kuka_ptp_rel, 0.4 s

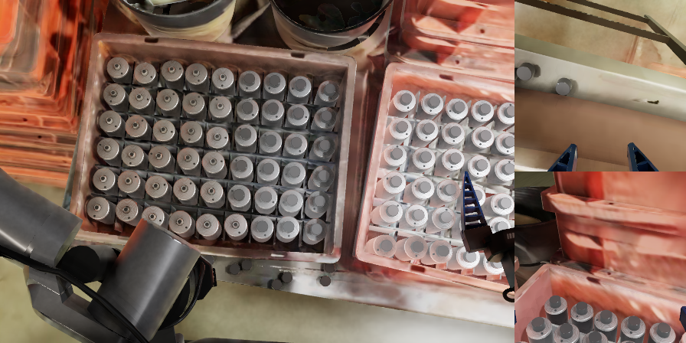R joints 29 -11 -30 -132 97 -46 33, 339 -318 229, 93 25 -27, 27 -96 2, 101. L joints -81 49 -88 -144 -116 -82 -38, 187 105 140, 5 1 -100, -21 98 0, 29. Camera 180 -12 1020, 17 1 -98, 7 -100 0

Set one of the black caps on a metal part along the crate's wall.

L: PTP_REL {A1 0.63, A2 -4.89, A3 -4.08, A4 3.31, A5 -5.24, A6 -0.58, A7 -1.02}
